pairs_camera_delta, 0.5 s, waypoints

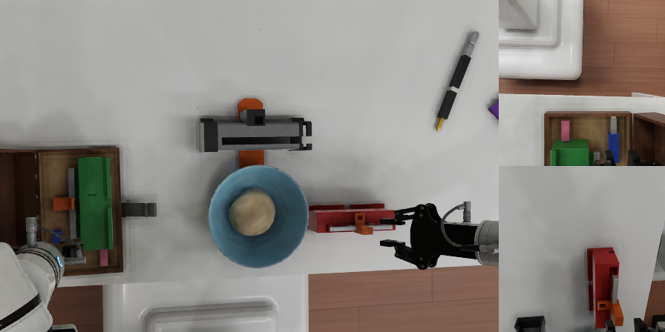R 207 97 807, -68 0 74, 1 100 1, 25. L -268 113 757, -22 -1 98, -97 4 -22, 20. Camera 854, 22 1 -98

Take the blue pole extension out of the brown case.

R: position x=+0 y=+0 z=+0 rotation rx=+0.1 ry=+0.0 rz=+0.0 grip=+1 | L: position x=-6 y=+1 z=+32 rotation rx=+0.0 ry=+0.2 rz=-0.3 grip=-1
